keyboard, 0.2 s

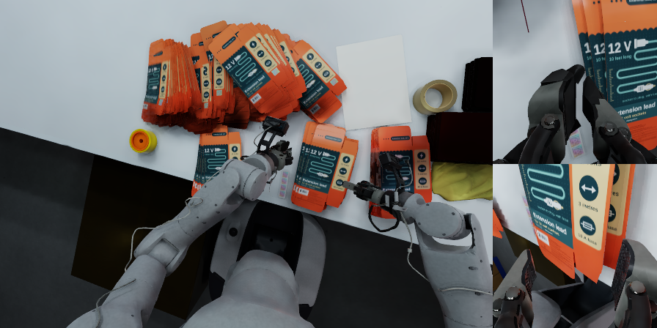R 204 763 -87, -59 77 23, 74 64 -23, 70. L 4 744 27, 44 84 31, 88 -34 -34, 0. Camera 859, -18 98 -2, 98 18 0

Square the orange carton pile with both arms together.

R> a3 r1 w10 k1 q1 l2 z40 L> d1
